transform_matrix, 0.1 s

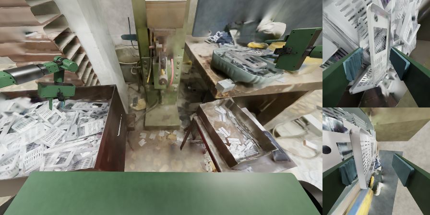R 733 -534 1018, 89 34 -29, 27 11 96, 58. L 573 653 740, -46 37 -81, -68 43 59, 50. Base. Head 0 50. Camera 138 0 1259, 64 1 -77, 1 -100 0
right matrix: -0.360 0.273 0.892 0.733 0.933 0.105 0.344 -0.534 0.000 0.956 -0.293 1.018; gripper: 0.058
left matrix: -0.566 -0.684 -0.459 0.573 -0.822 0.430 0.373 0.653 -0.057 0.588 -0.806 0.740; gripper: 0.050
base: 0.000 0.000 0.000
head: 0.000 0.874

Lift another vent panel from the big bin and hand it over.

right matrix: -0.361 0.274 0.892 0.734 0.933 0.105 0.345 -0.534 0.001 0.956 -0.293 1.018; gripper: 0.086
left matrix: -0.560 -0.691 -0.456 0.571 -0.826 0.422 0.374 0.655 -0.066 0.586 -0.807 0.740
head: 0.000 0.872
